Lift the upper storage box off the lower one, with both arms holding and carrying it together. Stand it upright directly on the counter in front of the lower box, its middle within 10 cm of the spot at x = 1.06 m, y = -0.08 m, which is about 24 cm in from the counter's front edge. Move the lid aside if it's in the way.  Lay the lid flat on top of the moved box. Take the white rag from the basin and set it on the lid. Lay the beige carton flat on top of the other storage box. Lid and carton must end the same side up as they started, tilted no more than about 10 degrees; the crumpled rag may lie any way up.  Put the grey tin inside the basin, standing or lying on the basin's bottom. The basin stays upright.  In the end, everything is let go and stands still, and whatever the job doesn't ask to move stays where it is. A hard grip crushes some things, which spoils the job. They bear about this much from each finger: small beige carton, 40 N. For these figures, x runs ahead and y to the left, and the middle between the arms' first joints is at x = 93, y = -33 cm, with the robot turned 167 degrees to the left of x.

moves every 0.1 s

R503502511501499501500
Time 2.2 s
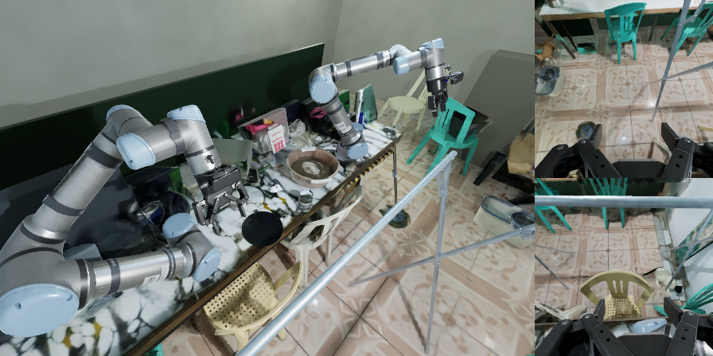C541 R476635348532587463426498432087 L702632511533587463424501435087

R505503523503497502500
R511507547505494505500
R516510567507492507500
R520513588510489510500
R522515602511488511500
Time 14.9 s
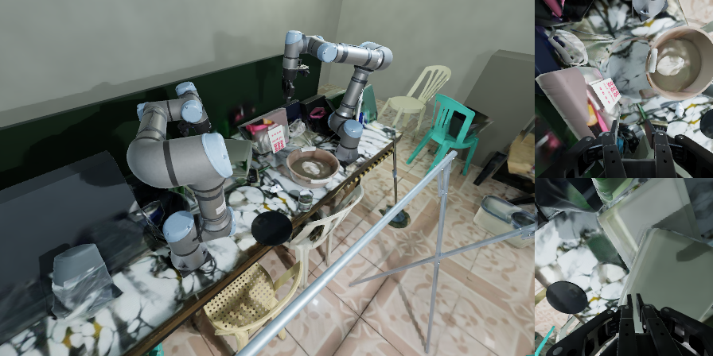C541 R429670490520598505476500597009 L521642568494600500526501403043

R411506580500526500493 L435549403499516507482
R417506574500524500493 L435550403498516507478
R423506569500522500494 L435551404498516507483
R437505556500518500500 L435551404498516508478
R450505544500514500500 L435551404499516508482
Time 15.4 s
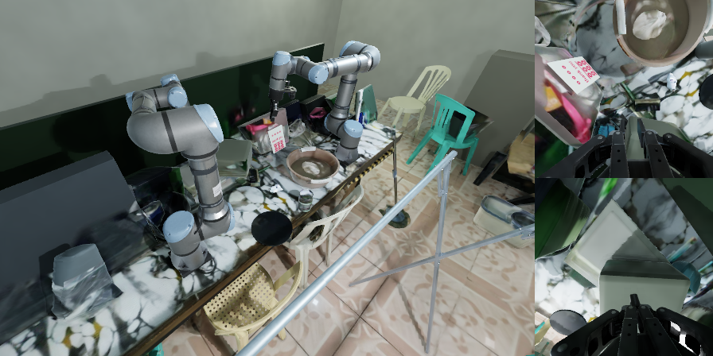C541 R406671511521598500500500600001 L501657539487599500509501400020

R466504529500510500500 L439548409499516507480
R479503517500506500500 L442545415499515507485
R488502509500503500500 L453537430499512505486
R494502504 L463530444499509504491
R497501502 L475520463499506503494
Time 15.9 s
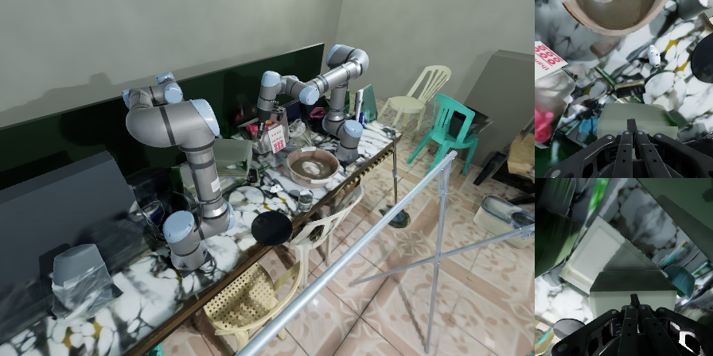C541 R400672517521598499507500600001 L485669516481598502495501400002

R498501501 L485512477499504502500
L492506488
L496503494
L498501497
L499500498
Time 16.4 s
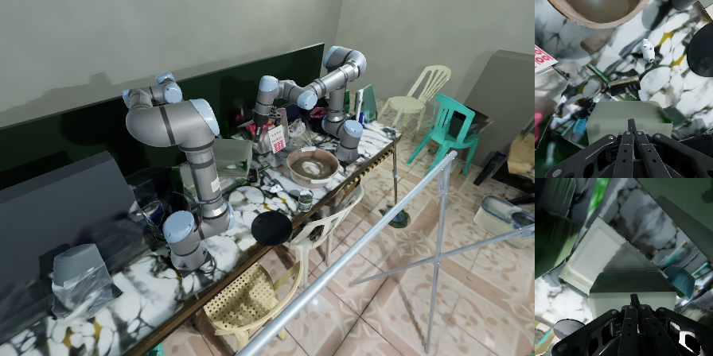C541 R399672517521598499507500600001 L483671512480598502493500400000

hold
hold
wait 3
R502509501500501506499 L494509501500500494500
R504518502501502513499 L487517501499501488500
R504528503501502514499 L486529502499501486500
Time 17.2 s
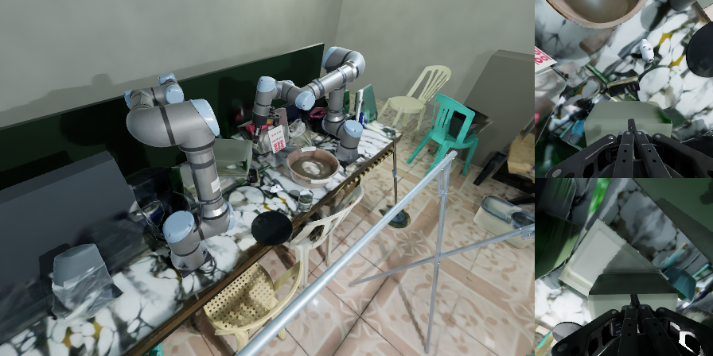C541 R399674518517599498508500600001 L481673511483599501492500400000

R504536503501502513499 L486537503499501486500
R503540502501501509499 L490542502500501490500
R502544501501500506499 L494545502500501494500
R501544501 L497544502500500497500
R501542500 L499542501
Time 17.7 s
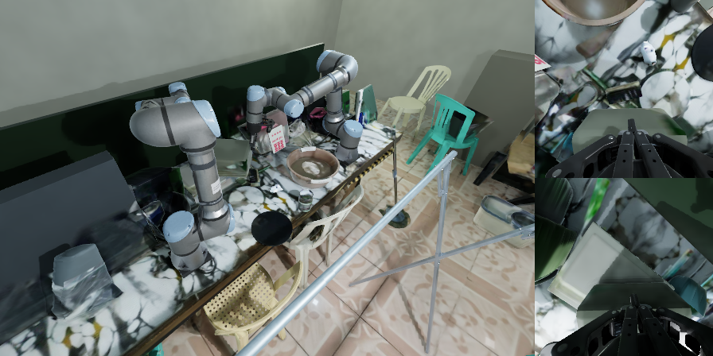C541 R400685518507600500508500600001 L478685511492600501492500400000

R503531500 L496532502
R506521499 L492521502
R508512499 L490511503
R510507499 L489504503
R509500499 L491496503
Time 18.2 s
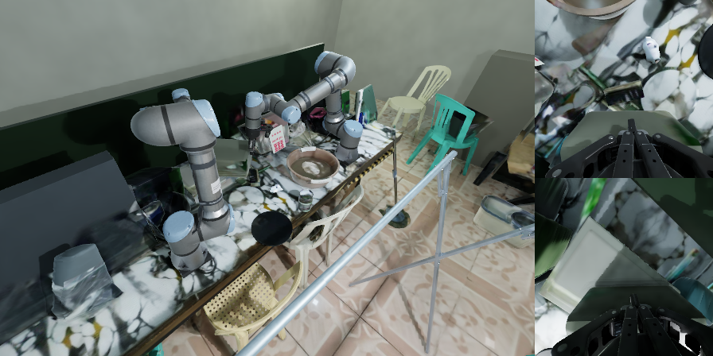C541 R401691518507600500508500600001 L476691512493600501492500400000

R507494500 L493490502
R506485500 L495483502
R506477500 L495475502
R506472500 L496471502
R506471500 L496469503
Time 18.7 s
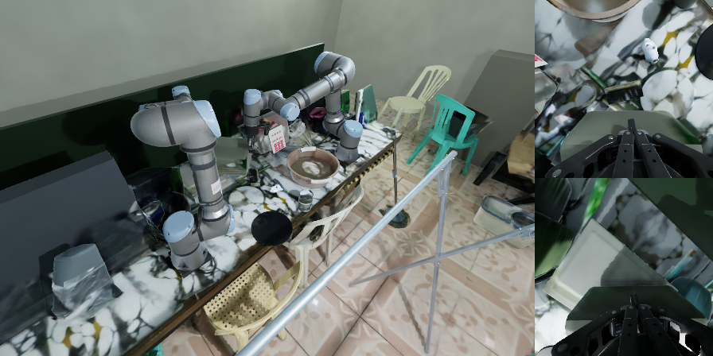C541 R402687518506600499508500600001 L476687512494600501492501400000

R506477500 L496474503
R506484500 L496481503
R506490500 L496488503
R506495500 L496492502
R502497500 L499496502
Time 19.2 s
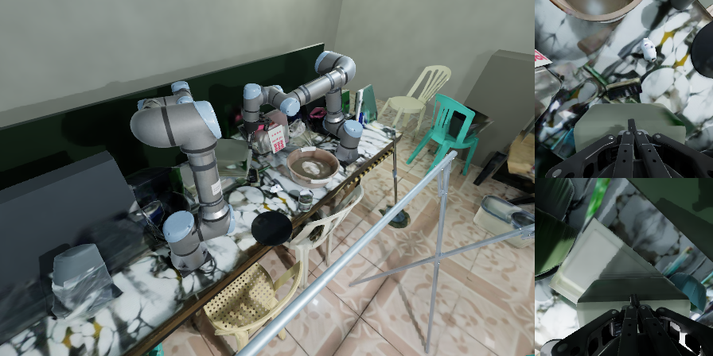C541 R403683518507600499508500600001 L475682512493600501492500400000

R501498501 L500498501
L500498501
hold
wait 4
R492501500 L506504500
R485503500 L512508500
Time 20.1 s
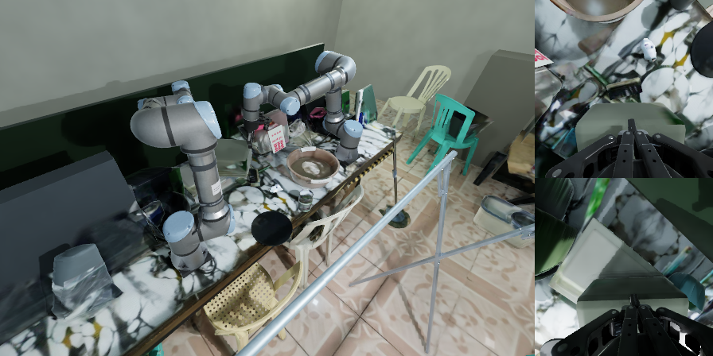C541 R403682518507600500508500600001 L475681512493600501492500400000

R485514500 L512519500
R487525501 L510529499
R492533500 L506534499
R496538499 L503536499
R501530499 L498528499
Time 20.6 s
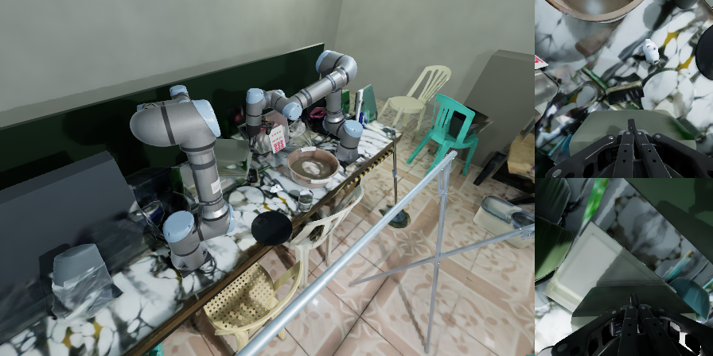C541 R400688518507600500508499600001 L477688512493600501492500400000

R506521499 L494521500
R508513498 L492512500
R510508498 L491505501
R510506499 L491501501
R509504499 L492499501
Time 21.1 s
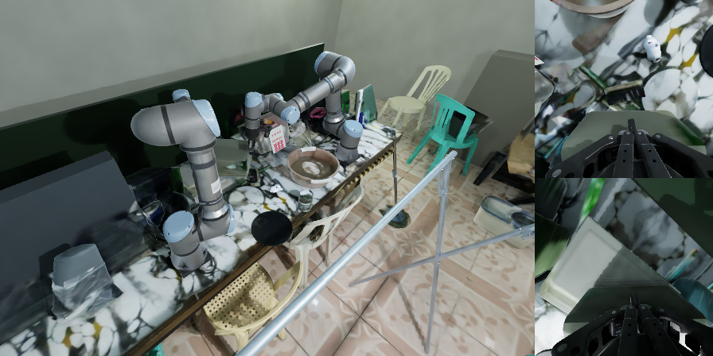C541 R401692518506600500508499600001 L476692512493600501492500400000

R507503499 L494499501
R507503498 L494499501
R507503498 L494499501
R507503498 L495499501
R507503498 L495500501
R507503498 L494500501
R507503498 L494500501
R507503498 L494499501
R507503498 L494499501
R507503498 L495499501
R507503498 L495500501
R507503498 L494500501
R507503498 L494500501
R508502498 L494498501
R508501498 L494497501
R508499498 L494495501
R508496498 L494492501
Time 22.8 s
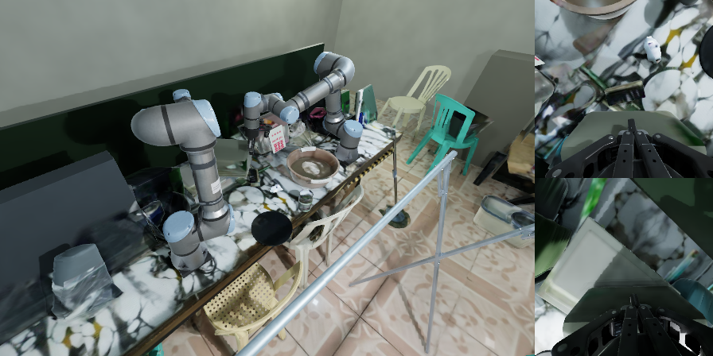C541 R401692518506600500508500600001 L476691512494600501492500400000

R508493498 L494490501
R507490499 L493487501
R507491499 L493487501
R507492499 L494488501
R507495499 L494490501
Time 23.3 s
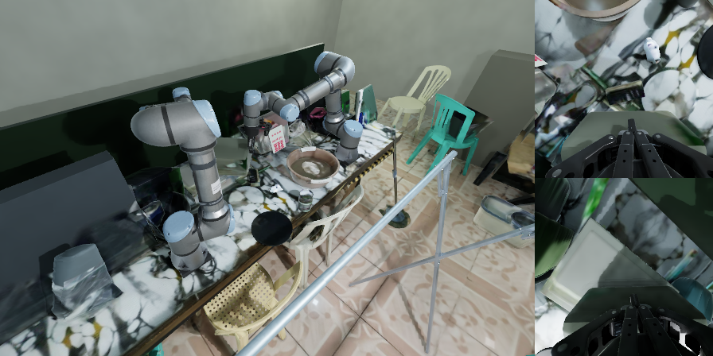C541 R401689518506600500508500600001 L476689513494600501492500400000

R507497499 L494493501
R507498500 L493495501
R507499500 L494497501
R507500499 L494498501
R507500499 L494498501
R507501499 L494498501
R507501499 L494498501
R507501499 L494498501
R507501499 L494498501
R507501499 L494498501
R507501499 L494498501
R507501499 L494498501
R508494496500499498499 L495492500500499501500
R509488492 L496486498
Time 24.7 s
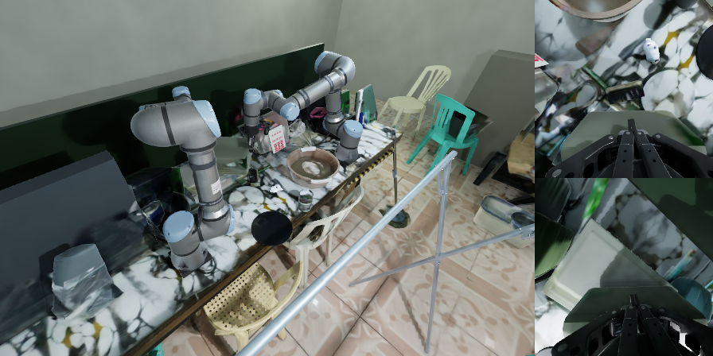C541 R402688518506600500508500600001 L476687512494600501492500400000

R510484484499496498499 L498482496500496501500
R512483478499495498499 L500481493500495501500
R514486469500491498499 L503483492500491502500
R517490461500488499499 L505487492500488502500
R520495449500484499499 L507491490500484502500
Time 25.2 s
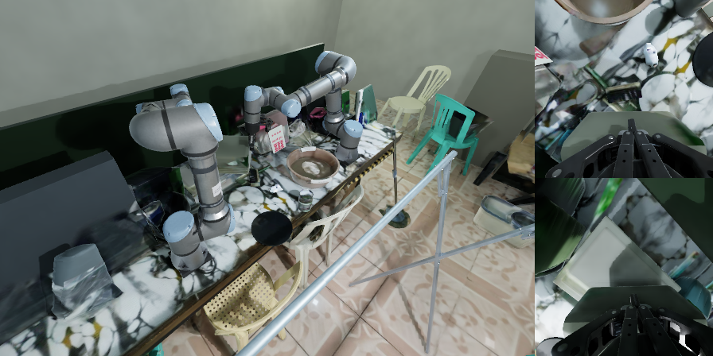C541 R403683511506600500500500600001 L477683511495600501499501400000

R522498441500482499499 L508494488499481502500
R525500434500480498499 L508496487499479501500
R528501430500478499499 L509497485499478501500
R530502427500477499499 L508498482499477501500
R531502425500477498499 L508498480499477502500
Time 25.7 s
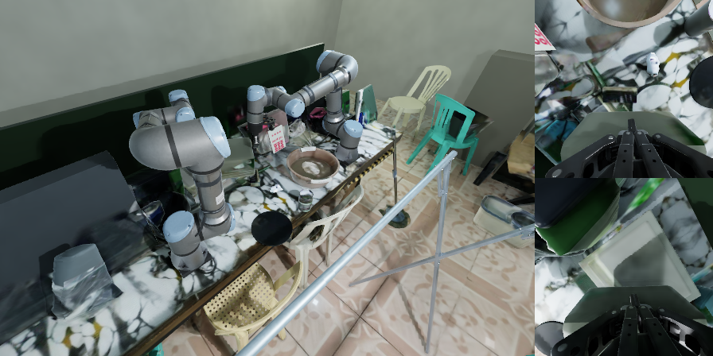C541 R408683491505600502479499598001 L481682507495600499521500402000

R533502426500477498499 L507498480499477502500
R534503428500477498499 L506499480499477501500
R535503430500477498499 L504499480499477501500
R535503431500477499499 L502499480499477501500
R536503432500477499499 L500499479499477502500
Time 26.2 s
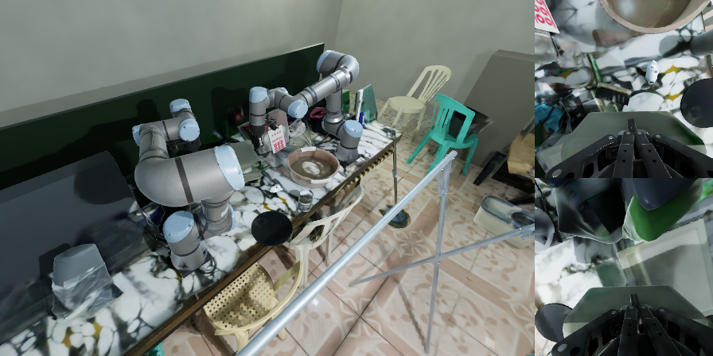C541 R417683469505600503456500590001 L484683502495600498544500410000

R536503432500477499499 L499499478499476502500
R537503432500477499499 L498500476499476502500
R538503432500477499499 L497500474499476501500
R539504434500477499499 L496501473499476501500
R540504435501477499499 L495501472499477501500
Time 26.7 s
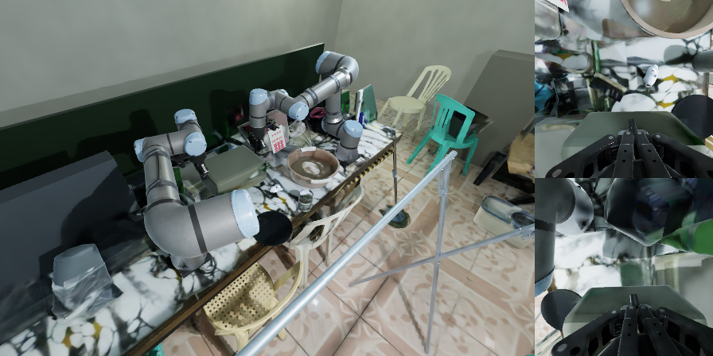C541 R427683449504600504435500576001 L484683497496600497564500424000

R538507442501478499499 L493504474499478501500
R535510448501479499499 L491508477499479501500
R526524461501485499499 L492521479499484501500
R519537472501490499499 L495534480499489501500
R511549484500494499499 L495546484499494501500
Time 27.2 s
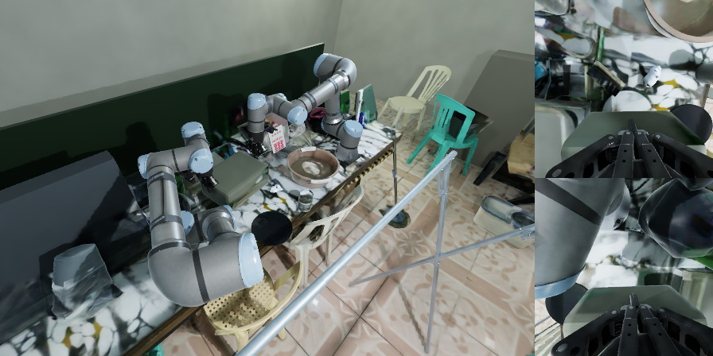C541 R436688434504600505422500563001 L483688492497600496578500437000

R506556492 L496555487499497501500
R503559499 L496558491
R502560502 L496559493
R501553503 L496552493
R501546504 L496545494
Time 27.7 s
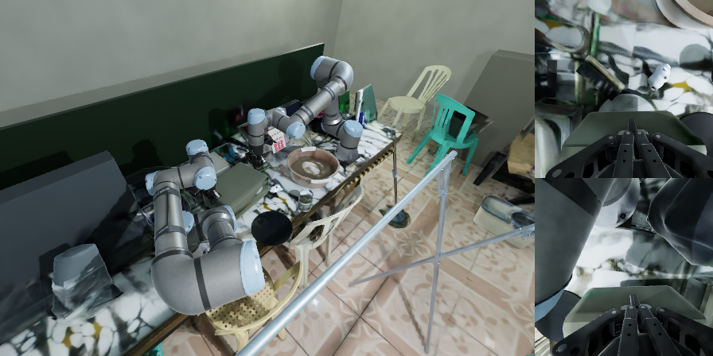C541 R437705432504600504421500561001 L483705491497600496579500438000

R501537504 L496536494
R502530504 L496529494
R502525503 L496523494
R502521503 L496520494
R502515503 L496514493
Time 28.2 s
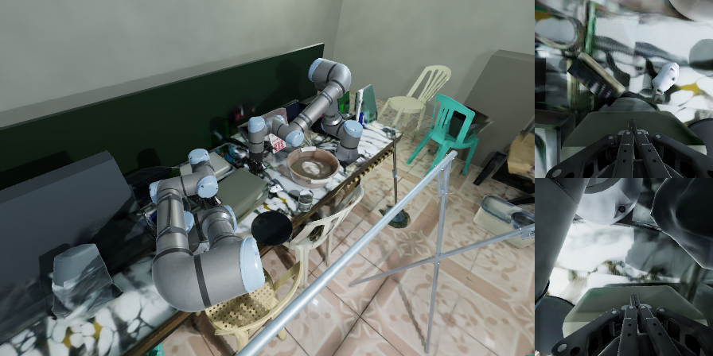C541 R437715432504600505421500561001 L483714491497600496579500438000

R502510503 L497509493
R502505503 L497504493
R502502503 L497501493
R502501503 L497500493
R502500503 L497499493
R502500503 L497499493
R502500503 L497499493
R502500503 L497498493
R502500503 L497498493
R502500503 L497498493
R502500503 L497498493
R502500503 L497499493
R502502503 L497501494
R501504502 L497503494
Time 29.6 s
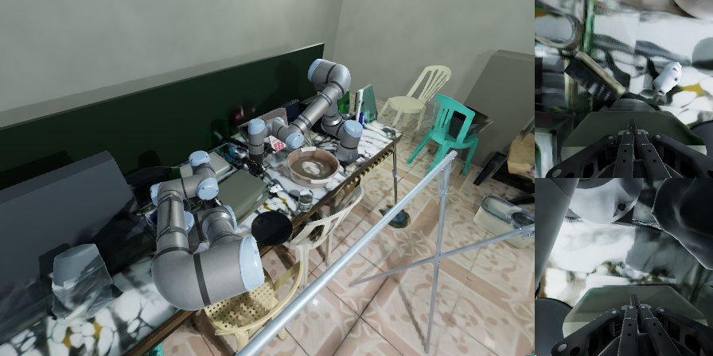C541 R437717432504600504421500561001 L483716491497600496579500438000

R499500498 L501505501
R496495494 L506506507
R496475494 L507490508
R496456494 L507473509
R505443495500506501499 L505457511
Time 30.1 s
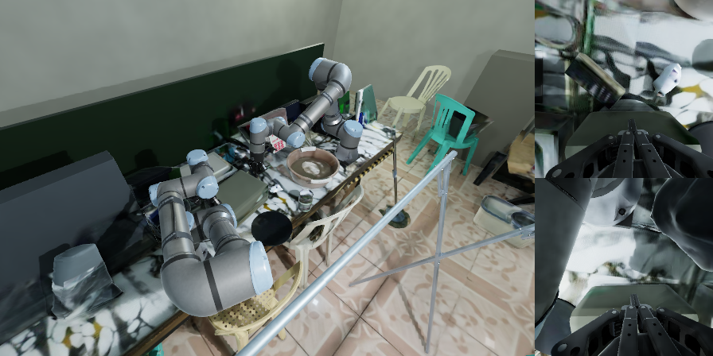C541 R436712431504600505421500561001 L484714492496600495579500438000

R515437497500511501499 L503445511
R529446497499525502499 L499447513500495500514
R541457497499538503499 L498454516501490500509
R551470497498548503514 L496467520501482500522
R559479498498555504506 L495477524502477499522
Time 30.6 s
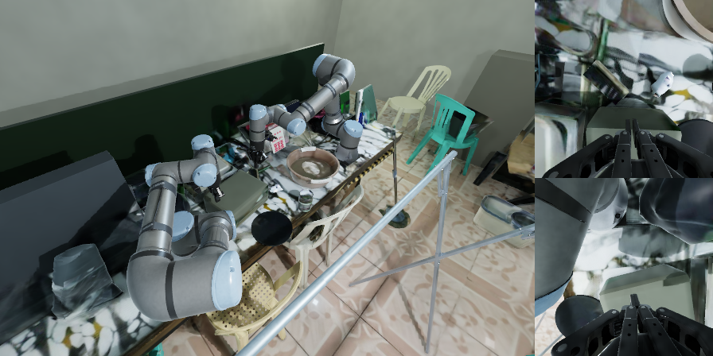C541 R445697430504600504441499581001 L483700497496600495583501444009

R563486497498558504509 L494486529502472499529
R565490496498560504509 L493492532502470499524
R566494494499560507500 L492496535503468499534
R566496493499560509505 L491499536503467499528
R566498490501559513507 L492501535503467499534
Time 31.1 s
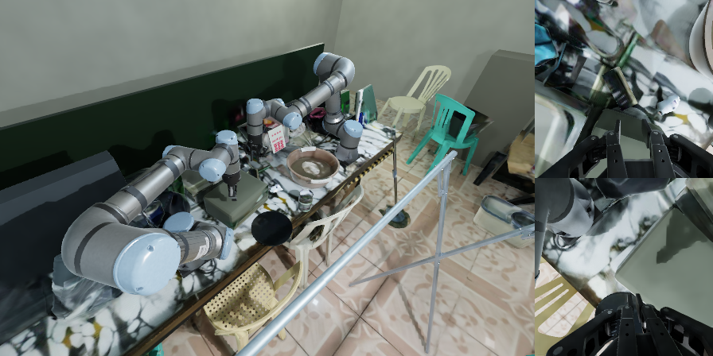C541 R464693429499600501500499600009 L481697506498600497596501473039

R565500489503559515507 L492503534503467499527
R565503487504559517510 L493508532503468499532
R564504485505558518507 L493512530502470499525
R563506484505558519507 L494521528502474499524
R563507483506558519506 L494530527502479499517
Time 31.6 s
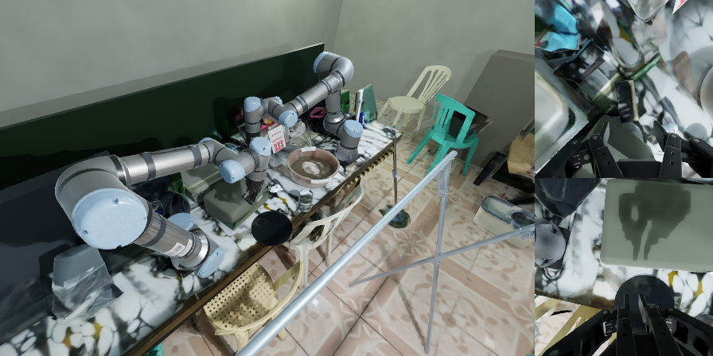C541 R483694425485598510557501582019 L479700516500600499600500505072

R561508482504554525506 L495540521501485500511
R559509482503550532505 L496548517501491500506
R556510482503546538506 L498555511501495500500
R555510482503543543505 L499559507
R553511482504541545505 L500559504
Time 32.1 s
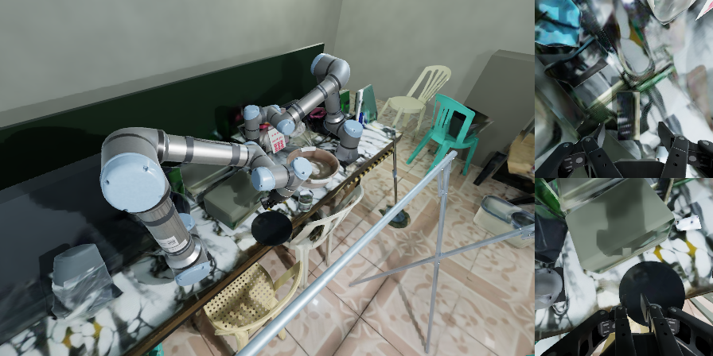C541 R500696420462589526587524543026 L478713520500600500599500515080

R552511482504540546505 L501557502
R550512483504540546505 L501548501
R548513484504540547505 L501539501
R546515484502534550505 L501527501
R544517484501528553505 L501518501
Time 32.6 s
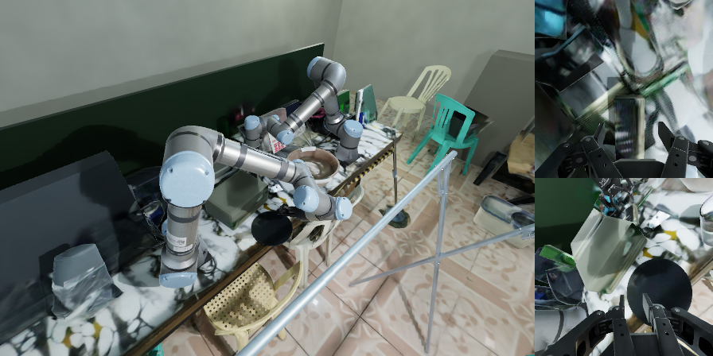C541 R515699415440562550576565511031 L478726521500600500599500515080

R541519484500522556505 L501511500
R539521485500518558500 L501507500
R535521486500515557505 L501504500
R532521488500513556500 L501503500
R526518490500511547500 L501503500
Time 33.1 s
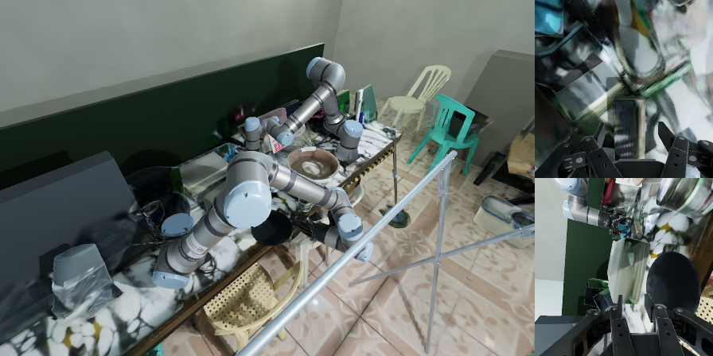C541 R526705411425521563528596500037 L478728521500600500599500515080

R521515492500509539500
R514511495500506526500
R509508497500504516500
R505505499500502509500
R502503499500501504500
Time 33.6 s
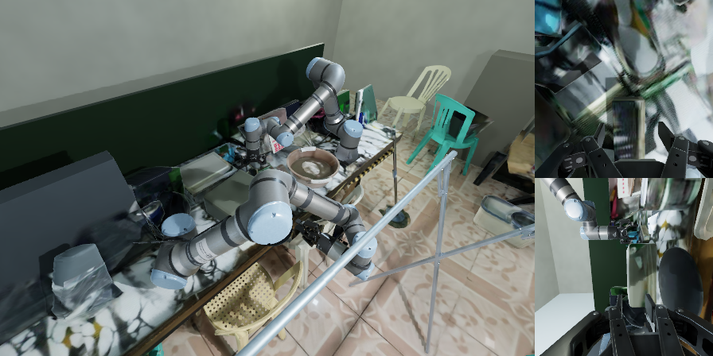C541 R530708409426501567502600500038 L478728521500600501599500515080

R501502500
hold
hold
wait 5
R500510500 L499501500
R500521499 L498504499
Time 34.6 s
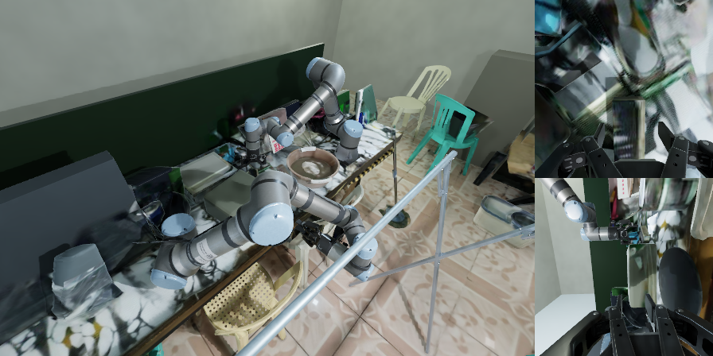C541 R531709409426501568500600500038 L478728521500600501599500515080

R501538499 L498507498
R501553498 L498510498
R501564498 L498512498
R501570498 L499513499
R498566500 L499514499
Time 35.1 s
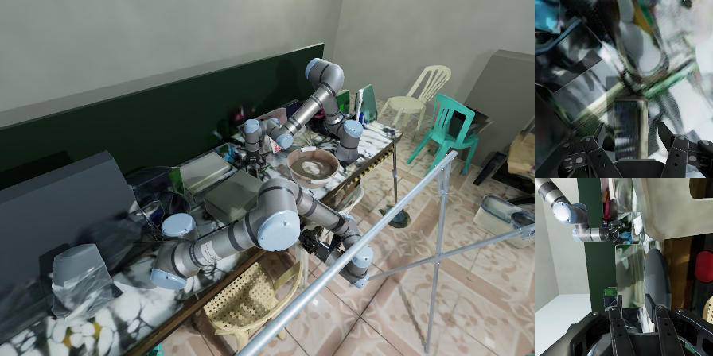C541 R531724409426501568500600500038 L477731520500600501599500515080

R495560503 L500514500
R490545508 L500514500
R486532512 L501514500
R482520516 L501514500
R480511518 L501514500
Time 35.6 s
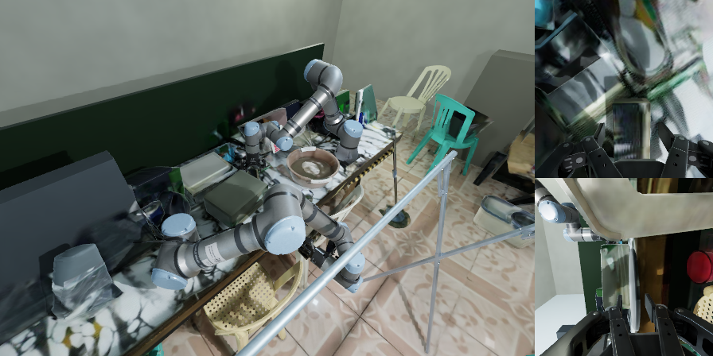C541 R528737411426501568501600500038 L477734520500600500599500515080

R479506519 L501513500
R480501518 L500511500
R485499514500500500461 L500508500500500500460
R490499509500500500461 L500506500500500500460
R494499506500500500461 L500504500500500500460
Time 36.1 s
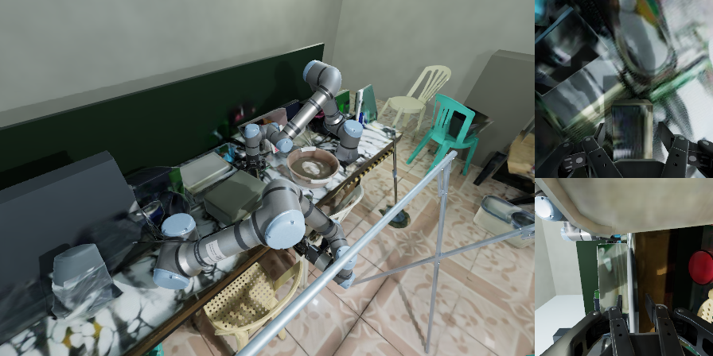C541 R523739416426500568500600500031 L477737520500600500599500515076

R497499503 L501503501
R499498502500500500475 L501503501500500500468
R500498501500500500491 L501502501500500500483
R500498501500500500491 L502499501500500499486
R500499500500500500491 L502499501500500499486
L502499501500500499486
L502499501
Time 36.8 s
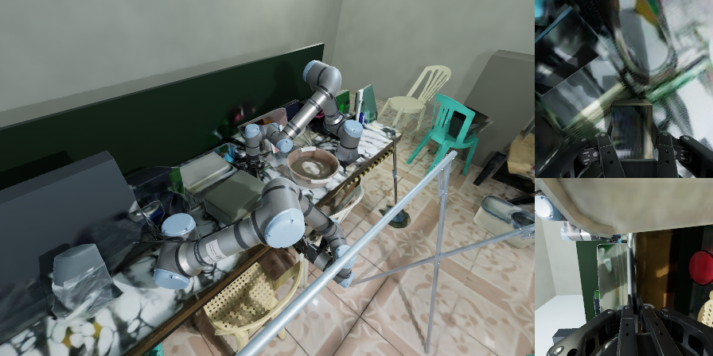C541 R522738417426500568500600500009 L477737520500600500599500515054

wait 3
R500490500 L501491502
R500481500 L501483502
R500464500 L501467503
R500451500 L500452504
R500440500 L500441505
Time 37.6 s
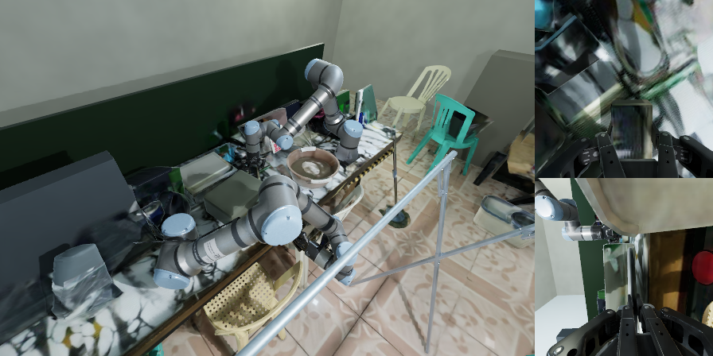C541 R522731417426500568500600500009 L478731521500600501599499515054

R500433500 L500433506
R499430500 L501429506
R499428500 L501427506
R492431505 L493428504500502501490
R485435511 L484431502500505501490
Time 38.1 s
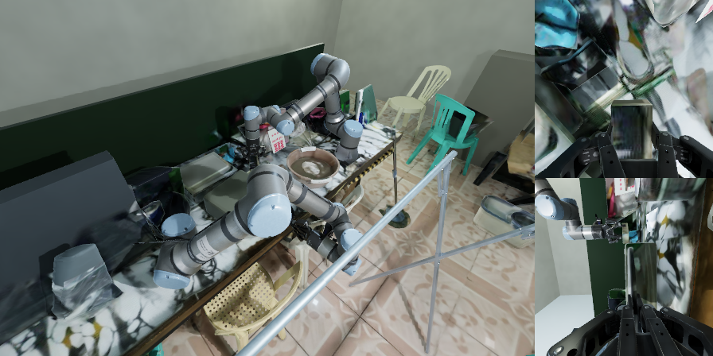C541 R522710417426500568500600500009 L478711522500600501599500515054

R472451522500499500491 L465445497500514501490
R461466531 L449459493500522500490
R453481538500498500491 L436475490500528500490
R448491543 L428489487500532500490
R445497545500498500491 L423496486500533500490
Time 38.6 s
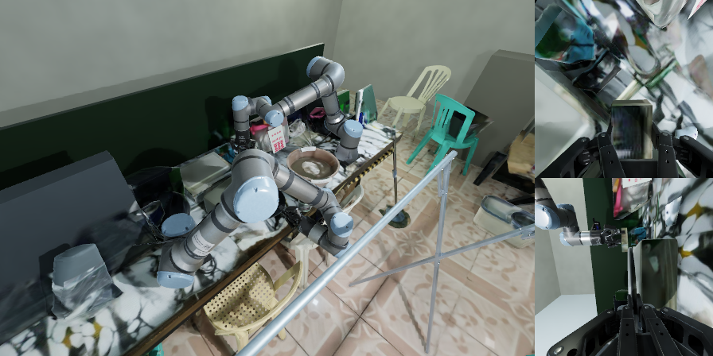C541 R511700426426500567500600500009 L463699520500600501600500493054

R444499545 L421500485500534500490
R443501546500498500491 L420502485500534500490
R443501545 L420503485500534500490
R445502544500498500491 L422505485500534500490
R447503542500498500491 L424507486500535500490
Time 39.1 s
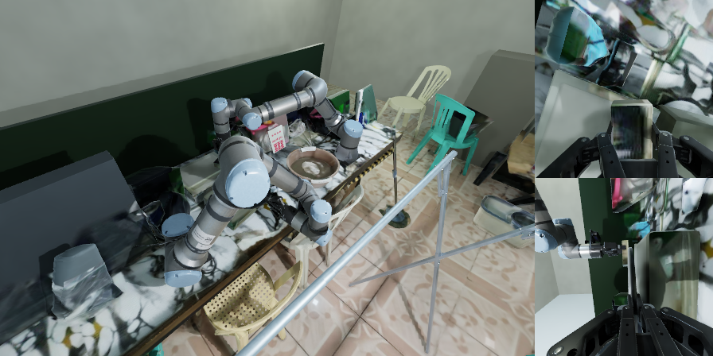C541 R494700440424500565500600500009 L438700514500600501591500459054

R457507534 L439515489500527500490
R466510527 L454523492500519500490
R477515518 L471526496500511500490
R486519511 L483526498500506500490
R492520506 L491523500500503500490
